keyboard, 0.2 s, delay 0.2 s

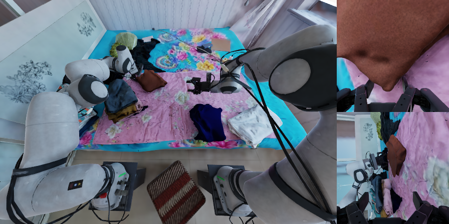R 142 568 547, -90 29 31, 27 96 -11, 89. L -339 687 779, -2 97 24, -23 22 -95, 63. Camera 715, -1 88 48, 100 2 0

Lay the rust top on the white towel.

L> d15 s4 e1 x1
